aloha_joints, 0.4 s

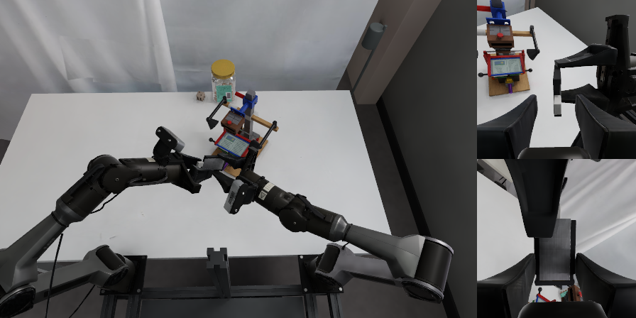R joints 42 63 -36 25 -15 -73, 208 0 314, 61 78 -14, 58 -32 74, 43. L joints -33 62 -63 -24 48 10, 193 44 329, 37 -71 -60, -73 -62 28, 45. Camera -142 -38 951, 50 -1 -87, -1 -100 1
[-0.580, 1.083, -1.093, -0.420, 0.830, 0.167, 0.45, 0.740, 1.092, -0.626, 0.444, -0.268, -1.266, 0.43]

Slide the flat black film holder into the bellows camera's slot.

[-0.580, 1.083, -1.093, -0.421, 0.829, 0.164, 0.00, 0.739, 1.092, -0.626, 0.444, -0.268, -1.268, 0.00]
